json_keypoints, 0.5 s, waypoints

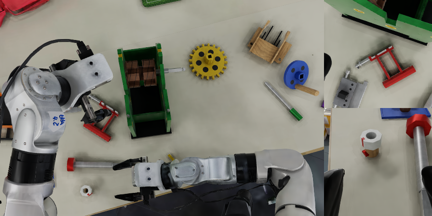R 204 116 55, 15 94 -30, 99 -16 -2, 57. L 370 100 218, 18 -44 -88, -98 -18 -10, 81. Camera 149 32 835, 24 -7 -97, -27 -96 0
{"right": {"points": [185.5, 3.4, 91.4, 165.4, 122.6, 55.5, 241.8, 110.0, 54.2]}, "left": {"points": [348.7, 153.0, 324.0, 320.6, 91.0, 213.1, 419.0, 109.4, 223.6]}}

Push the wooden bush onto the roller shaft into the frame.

{"right": {"points": [185.3, 22.1, 91.3, 161.2, 139.0, 50.7, 237.9, 129.2, 50.5]}, "left": {"points": [335.9, 200.2, 289.2, 306.7, 97.5, 214.4, 405.7, 121.2, 212.5]}}
